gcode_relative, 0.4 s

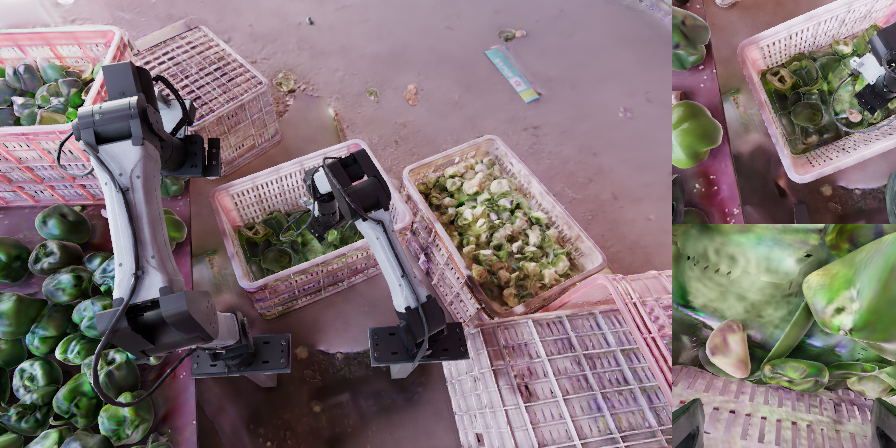R 383 -19 180, -10 -4 -99, 61 -79 -3, 82. L 280 233 665, 47 -1 -88, -3 -100 -1, 98. Camera -180 -18 1202, 51 -1 -86, -6 -100 -2

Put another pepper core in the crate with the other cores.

T1 G91 G1 X-32.4 Y16.5 Z-26.8 A-0.1 B1.4 C7.7 S64.1
